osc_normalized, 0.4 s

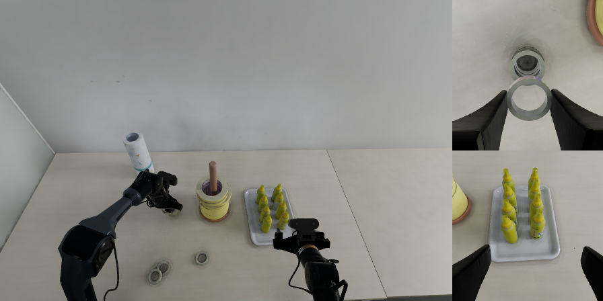R 217 -303 204, 76 -5 -65, -4 -100 3, 99. L 378 144 96, 13 -6 -99, -41 -91 0, 45. Camera -92 -54 963, 66 -4 -75, -4 -100 2

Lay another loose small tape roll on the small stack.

[0.000, 0.000, 0.000, 0.000, 0.000, 0.000, -1.00, 0.131, -0.065, -0.106, 0.007, 0.005, -0.016, 1.00]
